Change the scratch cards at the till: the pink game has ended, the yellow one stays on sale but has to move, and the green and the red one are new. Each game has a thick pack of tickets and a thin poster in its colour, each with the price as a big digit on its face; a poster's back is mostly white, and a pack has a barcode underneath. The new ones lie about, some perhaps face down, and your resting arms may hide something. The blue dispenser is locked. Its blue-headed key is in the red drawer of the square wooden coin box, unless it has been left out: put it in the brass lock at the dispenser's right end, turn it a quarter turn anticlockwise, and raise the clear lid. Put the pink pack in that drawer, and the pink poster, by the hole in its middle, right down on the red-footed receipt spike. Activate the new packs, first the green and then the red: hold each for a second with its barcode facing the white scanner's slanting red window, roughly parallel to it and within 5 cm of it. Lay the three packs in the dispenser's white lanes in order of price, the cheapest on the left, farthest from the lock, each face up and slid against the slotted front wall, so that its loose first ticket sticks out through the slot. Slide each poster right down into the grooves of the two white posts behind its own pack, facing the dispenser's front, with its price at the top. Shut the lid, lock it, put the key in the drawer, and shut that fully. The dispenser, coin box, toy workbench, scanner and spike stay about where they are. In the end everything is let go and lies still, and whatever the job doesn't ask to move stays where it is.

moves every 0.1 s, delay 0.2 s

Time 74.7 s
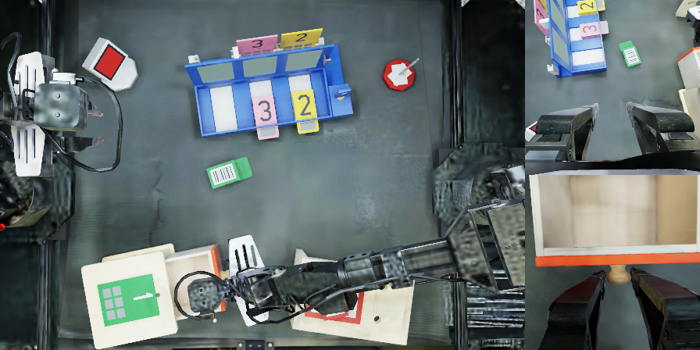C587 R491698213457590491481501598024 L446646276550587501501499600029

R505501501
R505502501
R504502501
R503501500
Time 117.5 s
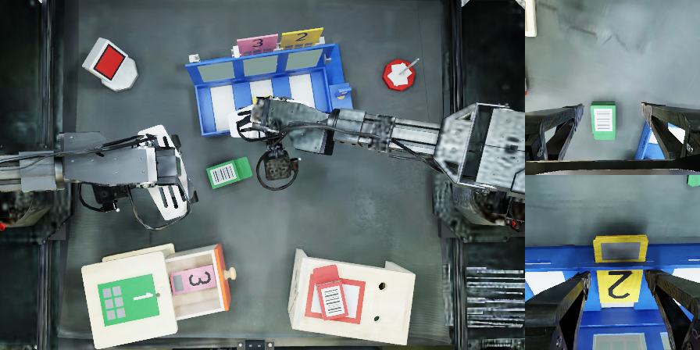C587 R511703292499599516401501485054 L471686261500600500530500405063

R498457503490500507508 L519502502
R499465505488501508500 L532503503
R500472506487502508500 L539505504
R499476504487501509500 L543505504
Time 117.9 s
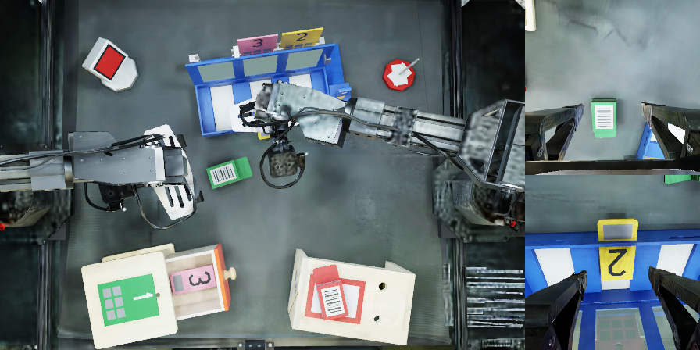C587 R511691292494600506401495485061 L476687261499600500530500405063

R498482503491501507500 L530502503
R499479504489501508500 L528507503
R499475503485501509500 L531513503
R500470505481501511500 L525515502
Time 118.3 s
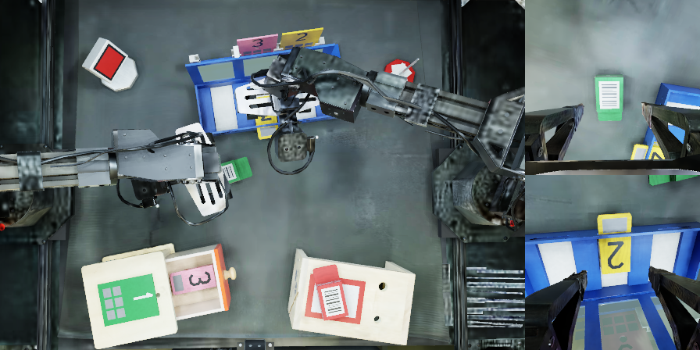C587 R512686292486598488402485487061 L488691263499600500530500405063

R500468506480502511500 L515512501
R500468505480502512500 L507506501
R500468504480501512500 L505501501
R500468504480501512500 L504498501
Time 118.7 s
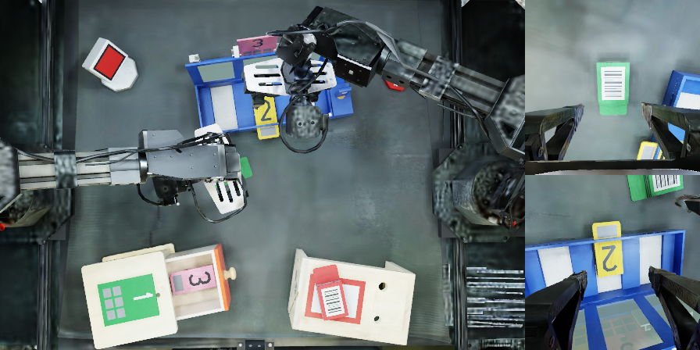C587 R513678293476591465404472493061 L492696263499600500530500404063

R501468504479501511500 L503497501
R501471504479501511500 L503497501
R501473504479500511500 L503497501
R501474504479500510500 L502498501
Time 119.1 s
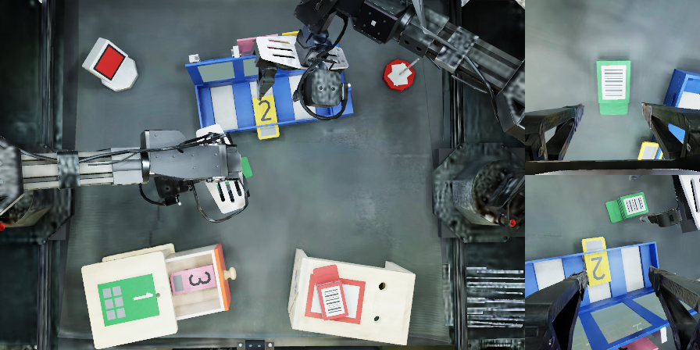C587 R514668293466578447408461501061 L492696263499600500530500404063

R501474504478501510500
R501473504478501510500
R502473505478501511500
R502473506478500511500
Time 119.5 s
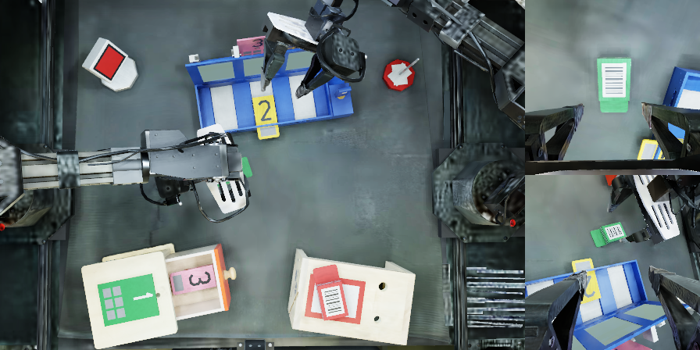C587 R515660293459558430413453512061 L493695263500600500530500404063

R502473506479500511500
R502474505480500510500
R501477504482500509500
R500482504486501507500
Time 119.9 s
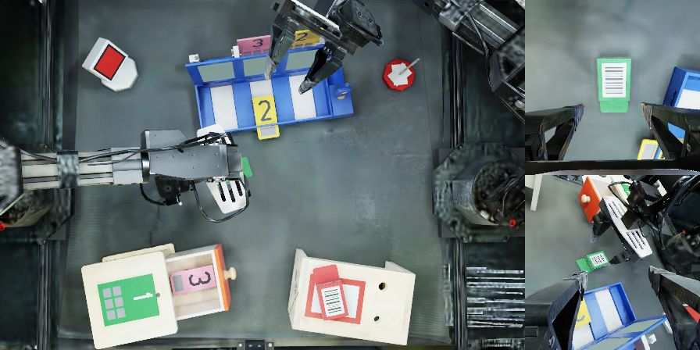C587 R516651294454533418418448525061 L493695263500600500530500404063

R498487500490501505500
R497491497492501503500
R497495495493501502500
R497497495494500501500
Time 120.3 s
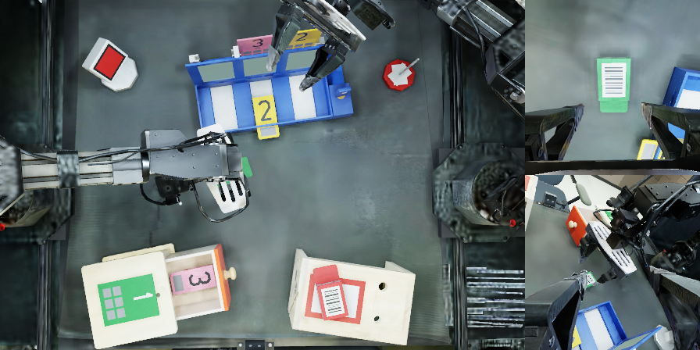C587 R515646294451519415423445532061 L493695263500600500530500405063

R496498495496500501500
R496499494497500500500
R495501492
R495500493
